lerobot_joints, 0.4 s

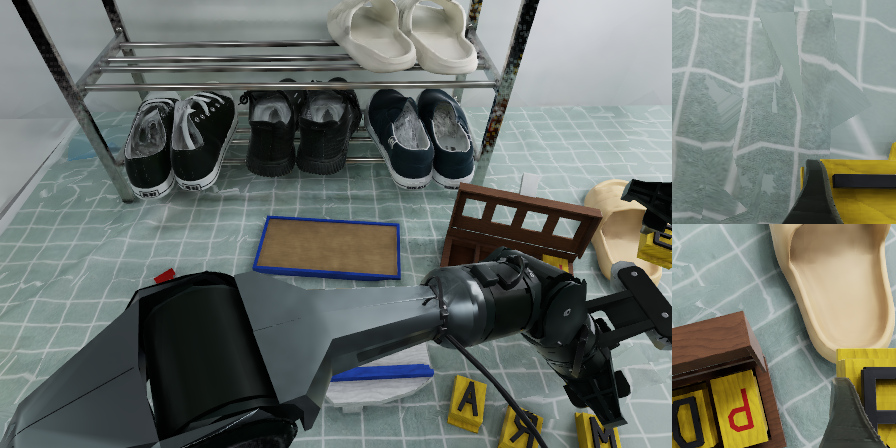R joints -3 82 -56 -19 41 40, 343 -373 156, 43 -28 -86, -54 -84 0, 35. L joints -63 129 -106 -21 34 30, 205 -256 70, 6 -60 -80, -100 -9 0, 48. Camera 2 35 527, 69 0 -72, -1 -100 0
{"right_j1.pos": -2.8, "right_j2.pos": 82.2, "right_j3.pos": -56.4, "right_j4.pos": -19.0, "right_j5.pos": 41.3, "right_j6.pos": 40.1, "right_grip.pos": 37, "left_j1.pos": -63.4, "left_j2.pos": 129.1, "left_j3.pos": -106.4, "left_j4.pos": -20.6, "left_j5.pos": 33.6, "left_j6.pos": 30.0, "left_grip.pos": 50}

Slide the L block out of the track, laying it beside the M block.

{"right_j1.pos": -3.1, "right_j2.pos": 82.1, "right_j3.pos": -56.5, "right_j4.pos": -18.4, "right_j5.pos": 41.8, "right_j6.pos": 39.6, "right_grip.pos": 26, "left_j1.pos": -69.6, "left_j2.pos": 136.1, "left_j3.pos": -117.2, "left_j4.pos": -10.1, "left_j5.pos": 30.8, "left_j6.pos": 12.7, "left_grip.pos": 38}
